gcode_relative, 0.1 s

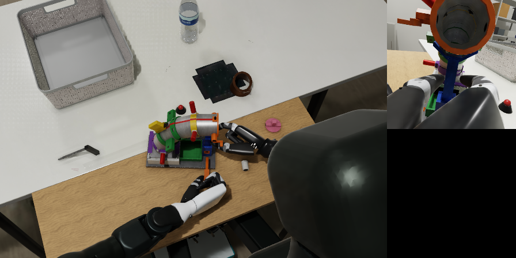R 460 -58 103, 37 93 4, 91 -37 16, 21, tips -21 55 216, -14 92 210, -21 60 145, -42 70 137, -64 81 133. L 379 -13 39, 74 -35 -57, -43 -90 -1, 13, tips 25 101 183, 18 136 181, 26 99 132, 45 106 120, 66 117 112. Camera -4 184 1107, 44 -18 -88, -38 -93 0

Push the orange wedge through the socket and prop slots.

T1 G91 G1 X0.3 Y3.1 Z-1.2 A0.0 B0.0 C0.0 S29.3
T2 G91 G1 X0.0 Y0.0 Z0.0 A0.0 B0.0 C0.0 S0.0
